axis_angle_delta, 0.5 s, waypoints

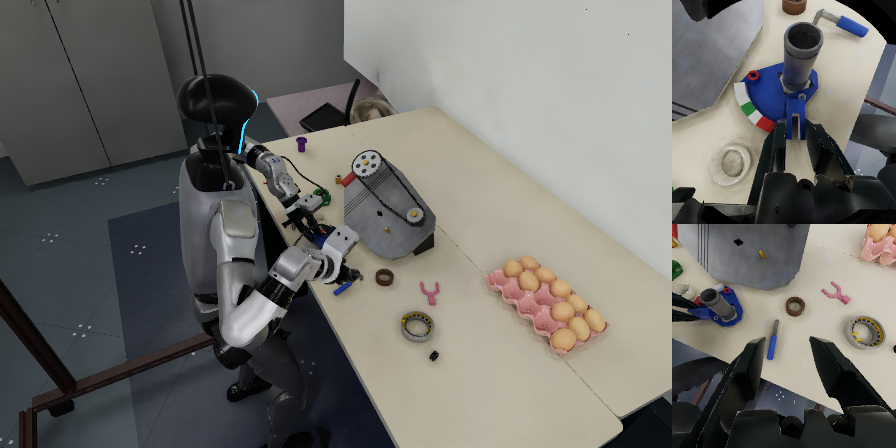R 214 -183 109, 67 33 -67, 43 -90 -1, 47. L 212 27 21, 34 -60 -73, -86 -51 1, 20. Camera -68 -805 863, 28 68 -67, 93 -38 0

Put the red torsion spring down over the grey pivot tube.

right position: 0.0 0.0 0.0; gripper: 4.8
left position: -0.1 0.0 -0.1; rotation: -0.94 0.20 0.28 0.1; gripper: 3.5
